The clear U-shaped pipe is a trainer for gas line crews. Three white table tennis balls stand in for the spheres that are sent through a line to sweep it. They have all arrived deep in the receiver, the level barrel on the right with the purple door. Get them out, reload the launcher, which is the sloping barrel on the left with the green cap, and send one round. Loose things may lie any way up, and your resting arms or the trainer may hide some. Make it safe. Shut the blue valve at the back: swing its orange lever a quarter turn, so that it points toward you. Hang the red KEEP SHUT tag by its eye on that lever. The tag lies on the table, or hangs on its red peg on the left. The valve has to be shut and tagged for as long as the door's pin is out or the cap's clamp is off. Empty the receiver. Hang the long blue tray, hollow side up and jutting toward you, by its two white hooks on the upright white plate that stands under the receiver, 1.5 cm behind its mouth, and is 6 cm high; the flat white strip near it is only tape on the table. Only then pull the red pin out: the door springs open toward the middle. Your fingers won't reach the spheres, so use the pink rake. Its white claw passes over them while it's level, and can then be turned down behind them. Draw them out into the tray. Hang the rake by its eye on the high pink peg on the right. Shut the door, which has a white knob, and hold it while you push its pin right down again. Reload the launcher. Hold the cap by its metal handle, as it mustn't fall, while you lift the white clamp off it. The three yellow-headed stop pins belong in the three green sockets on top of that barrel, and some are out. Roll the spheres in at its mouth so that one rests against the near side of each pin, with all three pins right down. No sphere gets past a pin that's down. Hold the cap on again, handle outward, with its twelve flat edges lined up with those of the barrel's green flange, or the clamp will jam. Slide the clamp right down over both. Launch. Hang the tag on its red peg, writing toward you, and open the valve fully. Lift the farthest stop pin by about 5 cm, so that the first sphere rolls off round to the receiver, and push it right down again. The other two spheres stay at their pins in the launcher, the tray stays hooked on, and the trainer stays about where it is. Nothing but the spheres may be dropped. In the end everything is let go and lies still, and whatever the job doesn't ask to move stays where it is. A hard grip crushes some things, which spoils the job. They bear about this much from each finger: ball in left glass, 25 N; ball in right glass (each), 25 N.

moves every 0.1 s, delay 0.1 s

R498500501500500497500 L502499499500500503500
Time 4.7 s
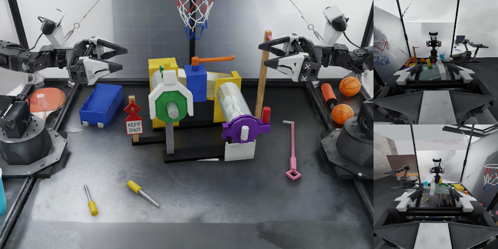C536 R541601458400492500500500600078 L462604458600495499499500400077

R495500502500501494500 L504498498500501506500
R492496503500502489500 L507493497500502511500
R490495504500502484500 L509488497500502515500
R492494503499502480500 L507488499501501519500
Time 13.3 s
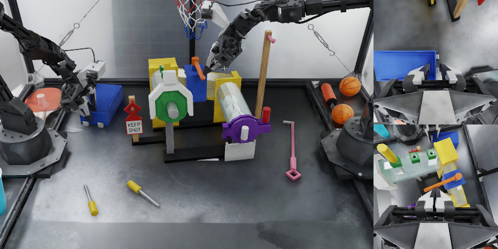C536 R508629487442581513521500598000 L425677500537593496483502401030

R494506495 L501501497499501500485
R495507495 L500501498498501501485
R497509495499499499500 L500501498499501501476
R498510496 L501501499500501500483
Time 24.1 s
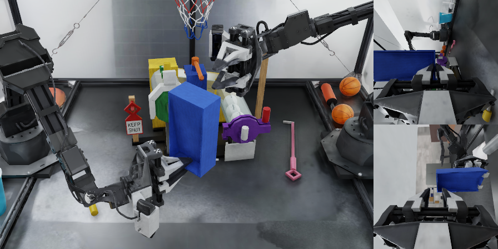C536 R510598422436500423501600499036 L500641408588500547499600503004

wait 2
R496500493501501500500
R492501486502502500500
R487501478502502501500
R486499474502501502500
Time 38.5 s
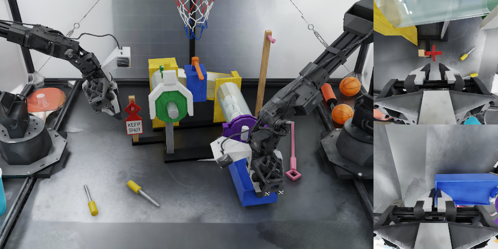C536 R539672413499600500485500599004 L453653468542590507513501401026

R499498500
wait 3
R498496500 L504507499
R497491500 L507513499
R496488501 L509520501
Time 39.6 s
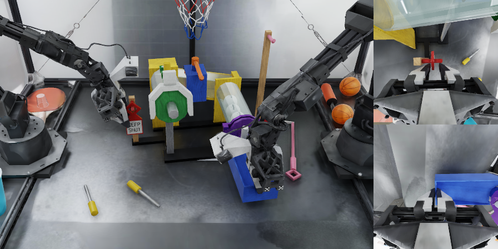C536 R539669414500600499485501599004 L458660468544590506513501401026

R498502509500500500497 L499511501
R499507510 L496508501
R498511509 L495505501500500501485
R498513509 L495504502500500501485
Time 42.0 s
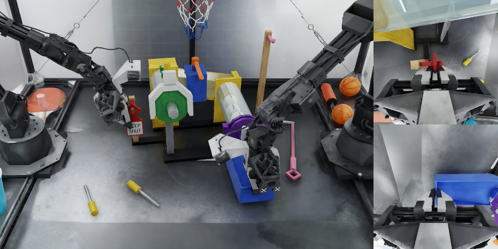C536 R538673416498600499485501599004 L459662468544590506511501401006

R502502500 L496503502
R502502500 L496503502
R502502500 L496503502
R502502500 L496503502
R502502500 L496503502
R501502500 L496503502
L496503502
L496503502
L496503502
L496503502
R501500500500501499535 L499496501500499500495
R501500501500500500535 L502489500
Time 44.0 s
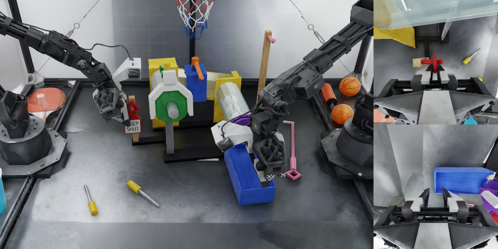C536 R540661418501600499485501599038 L458661469540591507513501401006

R503464522496501508500 L504497500
R506467527496501509500 L503497499
R507468529495501509500 L505496499
R507469531496502510500 L505495499
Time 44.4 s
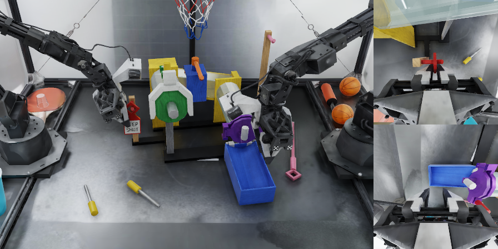C536 R543649427493600494484505599038 L457661468540592506513501401006

R508471533496502511500 L505496500
R509473532497502511500 L505495500
R509475534498502511500 L505496499
R509477535498502512500 L505495499
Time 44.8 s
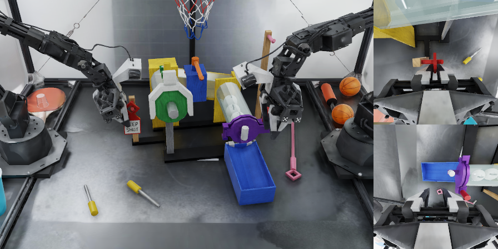C536 R547641438481598490484507599038 L457661469540592506513501401006

R509479535499502512500 L505496499
R508483535500502512500 L505495499
R508487532501502511500 L505496499
R506490528501502510500 L505495499
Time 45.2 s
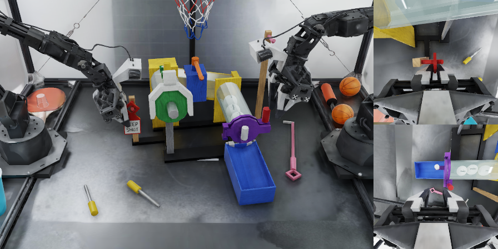C536 R551635451469595490484505599038 L457661469540592506513501401006

R504491523501502509500 L505496500
R503493517501502507500 L505495499
R499499511501502505500 L505496499
R496503508501502504500 L505495499
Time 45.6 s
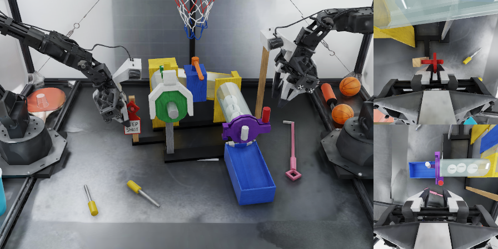C536 R553634457462592492485502599038 L457661469540592506513501401006

R495505506501501503500 L505496499
R495505505 L505495499
R495504506 L505496499
R495504506500501502500 L505495499
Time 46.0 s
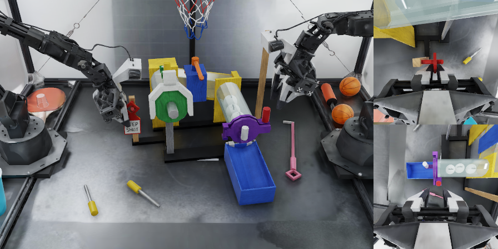C536 R552637459460591493485501599038 L457661469540592506513501401006

R495505505500501502500 L505496500
R496503503 L505495499
R496501502 L505496499
R496499502 L505495499
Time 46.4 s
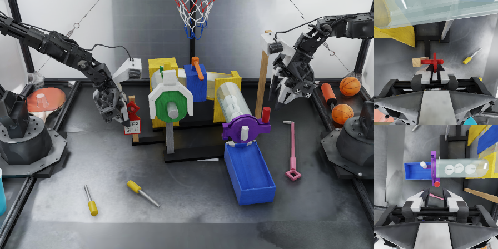C536 R552638460459591493485501599038 L457661469540592506513501401006

R497499502 L505496499
R497498502 L505495499
R497498501 L505496499
R497498501 L505495499
R497498501 L505496499
R497498501 L505495499
R497498501 L505496499
R497498501 L505495499
R497498501 L505496499
R497498501 L505495499
R497498501 L506493499
R497498501 L507491500
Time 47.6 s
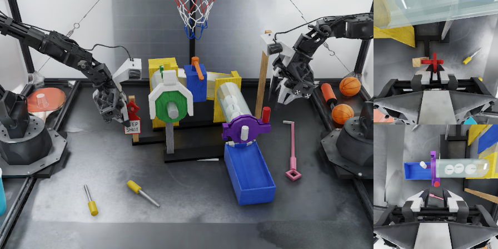C536 R551639460459591493485501599038 L457661469539592506513501401006

R498497501 L507491500
R498497501 L507492500500501497495
R498497501 L508492500500501496495
R498497501 L507492500500500496495
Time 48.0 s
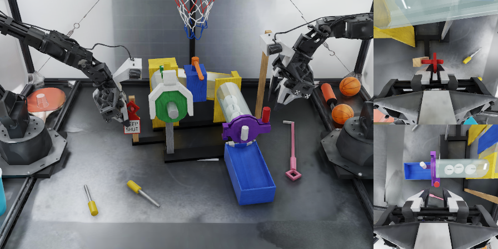C536 R551639460459591493485501599038 L457661469539592506513501401006

R498497501 L507492500501500497495
R498497501 L507492500501500497495
R499498501 L507492499500501497495
R499498500 L508492499500501496495
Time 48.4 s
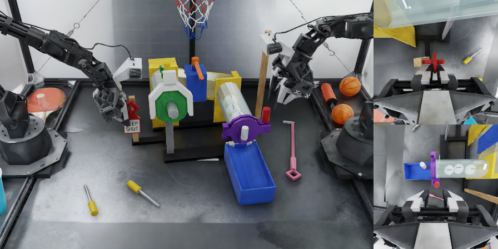C536 R551638460458591493485501599038 L457661469539592507514501401006

L508492499500501496495
L507492499501501496495
L507492499501501497495
L507492499500501497495
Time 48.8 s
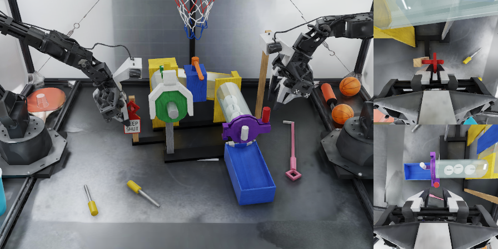C536 R551638460458591493485501599038 L457661469539592507513502401006

L507492499500501497495
L507493499500501496495
L508492499500500496495
L507492499500500496495
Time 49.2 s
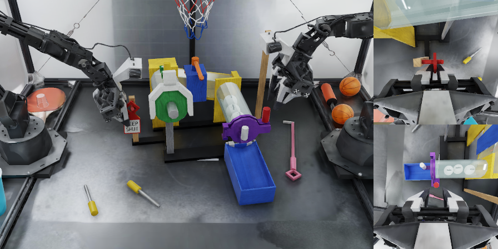C536 R551638460458591493486501599038 L457661469539592506513501401006

L507493499501501497495
L507492499501501497495
L507493499500501497495
L507493499500501497495
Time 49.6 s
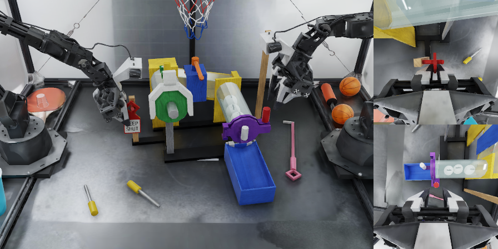C536 R551638460458591493486501599038 L457661469539592507513502401006

L507493499500501497495
L507493499500500497495
L507493499500500497495
L507493497501501497495
L507493496501501497495
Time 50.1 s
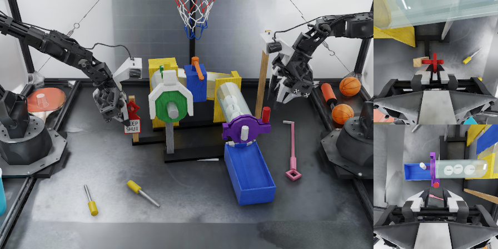C536 R551638460458591493486501599038 L457661469539592507514501401006

L507493496500501497495
L507493495500501497495
L507493496500501497495
L507493496500502497495
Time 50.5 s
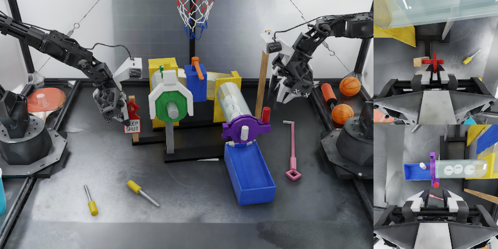C536 R551638460458591493486501599038 L457661469539592507515501401006

L507493497500502497495
L507493497500502497495
L507493497500501497495
L507493497501501497495
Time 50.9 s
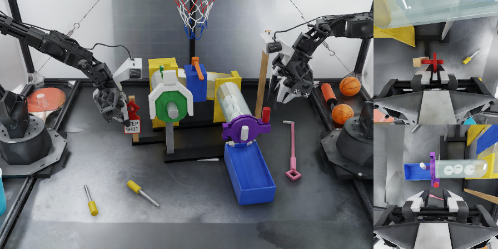C536 R551638460458591493486501599038 L457661468539592507514501401006

L507493497500501497495
L507493497500502497495
L507493497500502497495
L507493497501502497495
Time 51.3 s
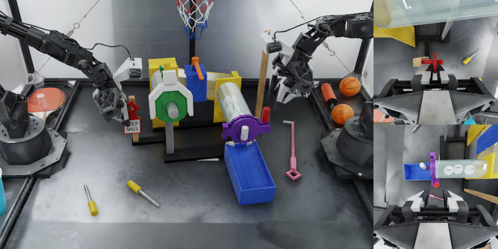C536 R551638460458591493486501599038 L457661468539592507515501401006

L507493497501501497495
L507493497500501497495
L507493497500502497495
L507493497500502497495
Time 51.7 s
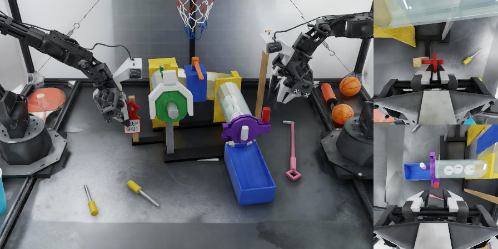C536 R551638460458591493486501599038 L457661468539592507515501401006

L507493497500502497495
L507493497500501497495
L507493498500501497495
L507493498501501497495
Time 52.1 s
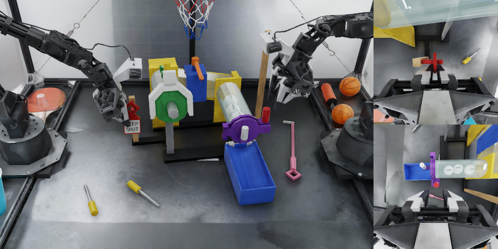C536 R551638460458591493486501599038 L457661468539592507514501401006

L509490497500501497495
L510488496500502497495
L510489496500502496495
L508491496500502497495
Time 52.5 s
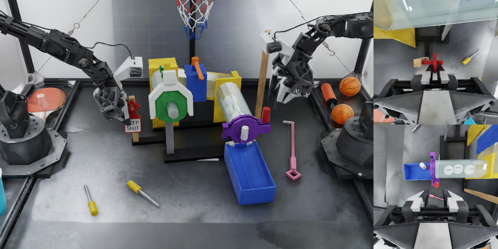C536 R551638460458591493486501599038 L458660469539592507515501401006

L508492496501502497495
L508492497501502497495
L508493496500502497495
L508493497500501497495
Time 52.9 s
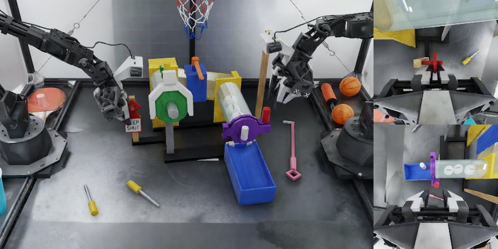C536 R551638460458591493486501599038 L458660468539592507514501401006

L507493497500501497495
L507493497500502497495
L507493497500502497495
L507493497500501497495
L507493497501501497495
L507493497501501497495
